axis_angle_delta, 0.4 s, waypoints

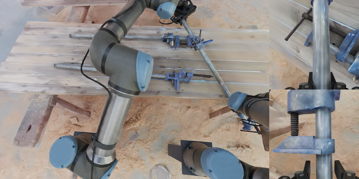R 281 -554 -9, 4 3 -100, -55 84 0, 43. L 787 -227 140, 16 -37 -91, -42 81 -41, 26. Camera 67 -1 758, 36 7 -93, 8 -100 -4

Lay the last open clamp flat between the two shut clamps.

right position: -0.1 0.1 -1.0; rotation: -0.98 -0.18 -0.02 0.1; gripper: 3.3
left position: 0.0 0.0 0.0; gripper: 0.0
